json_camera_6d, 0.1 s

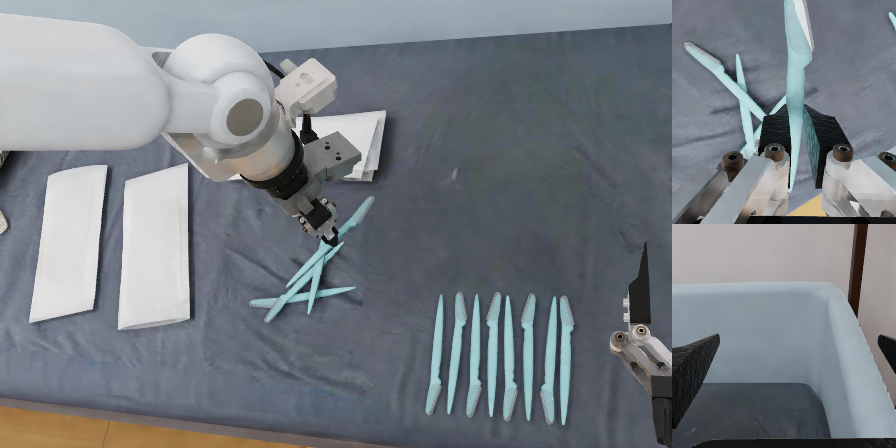R 254 13 476, 13 -91 39, 95 0 -31, 97. L -6 18 878, 32 46 83, 58 59 -56, 10. Camera 858, -30 -44 -84
{"right": {"position": [0.254, 0.013, 0.476], "rotation": [-0.277, -0.415, -0.866, 0.952, 0.002, -0.305], "gripper": 0.097}, "left": {"position": [-0.006, 0.018, 0.878], "rotation": [0.746, -0.662, 0.077, 0.582, 0.592, -0.558], "gripper": 0.010}}

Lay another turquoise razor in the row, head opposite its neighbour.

{"right": {"position": [0.254, 0.013, 0.476], "rotation": [-0.277, -0.415, -0.866, 0.952, 0.002, -0.305], "gripper": 0.097}, "left": {"position": [0.015, 0.023, 0.860], "rotation": [0.607, -0.770, 0.198, 0.722, 0.430, -0.542], "gripper": 0.000}}
